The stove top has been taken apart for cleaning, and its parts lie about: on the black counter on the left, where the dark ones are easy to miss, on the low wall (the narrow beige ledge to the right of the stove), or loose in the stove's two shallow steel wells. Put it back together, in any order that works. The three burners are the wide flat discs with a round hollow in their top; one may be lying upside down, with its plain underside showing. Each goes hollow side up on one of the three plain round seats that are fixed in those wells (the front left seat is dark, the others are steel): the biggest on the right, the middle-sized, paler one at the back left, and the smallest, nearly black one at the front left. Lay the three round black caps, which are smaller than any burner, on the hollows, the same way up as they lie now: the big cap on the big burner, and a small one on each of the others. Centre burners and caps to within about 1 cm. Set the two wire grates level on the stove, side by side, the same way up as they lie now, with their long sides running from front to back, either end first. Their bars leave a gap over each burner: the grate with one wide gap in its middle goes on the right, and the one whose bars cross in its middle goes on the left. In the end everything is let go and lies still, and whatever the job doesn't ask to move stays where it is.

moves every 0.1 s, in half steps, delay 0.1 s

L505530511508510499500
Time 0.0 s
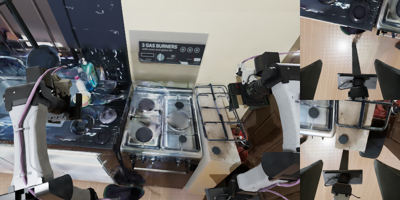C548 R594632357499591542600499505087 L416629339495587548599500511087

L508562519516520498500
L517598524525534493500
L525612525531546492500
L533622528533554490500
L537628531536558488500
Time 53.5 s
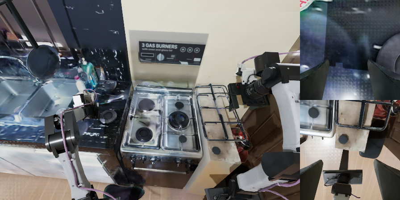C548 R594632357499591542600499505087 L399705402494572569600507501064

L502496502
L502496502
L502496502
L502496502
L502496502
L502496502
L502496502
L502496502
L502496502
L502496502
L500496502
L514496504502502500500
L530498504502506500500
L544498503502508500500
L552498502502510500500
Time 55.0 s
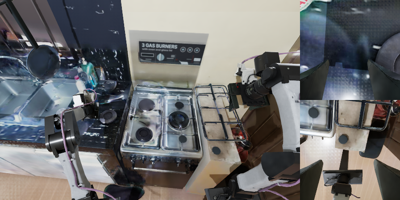C548 R594632357499591542600499505087 L400704402495572569600507500064

L561498499502512500500
L559500495500512500500
L559500491500510500500
L562498489500512500500
L564500485498512500500
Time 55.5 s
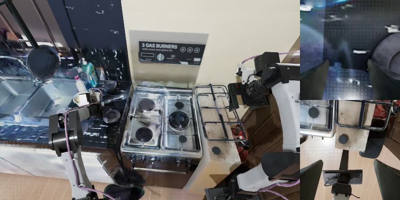C548 R594632357499591542600499505087 L408704404499572570600507494064

L564500483498512500500
L560500483498510500500
L554500482498508500500
L538500482498506500500
L526500481
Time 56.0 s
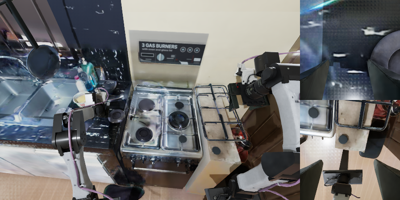C548 R594632357499591542600499505087 L417704405503572570599508487064

L518500482
L518500480
L518500482
L518500482
L518500480
L518500482
L518500482
L518500482
L518500482
L518500482
L514500486
L509500491
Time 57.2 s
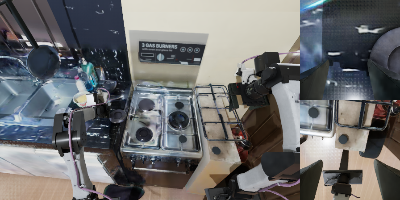C548 R594632357499591542600499505087 L419704403504572569599508486064

L503500494
L501500494
L500500496
L500500496
hold
L500500496
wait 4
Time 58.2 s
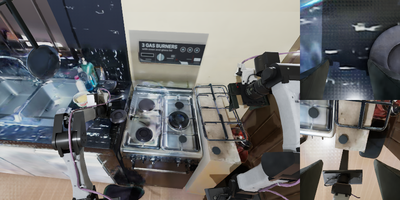C548 R594632357499591542600499505087 L419704403505572569599507486064

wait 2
L482476500
L466452500
L463408504
L459366521510500501500
L500350534521500529500
